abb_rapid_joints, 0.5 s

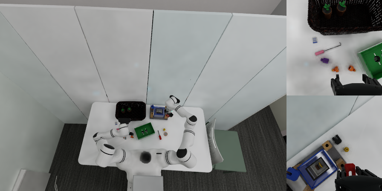R joints 69 87 45 53 74 -79 -106, 435 -218 129, 10 -9 -99, -61 -79 1, 29. L joints -32 -103 -57 -126 -37 114 109, 231 156 129, 17 0 -99, 0 -100 0, 62. Camera -141 22 1462, 50 1 -86, 3 -100 1
T_ROB_R: MoveAbsJ [68.9,87.3,44.8,52.7,73.9,-78.8,-105.9], vmax, fine, tool0;
T_ROB_R: g_MoveTo 29.0;
T_ROB_L: MoveAbsJ [-31.6,-103.2,-56.7,-126.3,-37.2,113.7,108.8], vmax, fine, tool0;
T_ROB_L: g_MoveTo 62.0;

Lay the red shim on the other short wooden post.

T_ROB_R: MoveAbsJ [71.8,92.6,45.4,38.7,74.5,-75.1,-119.0], vmax, fine, tool0;
T_ROB_R: g_MoveTo 0.0;
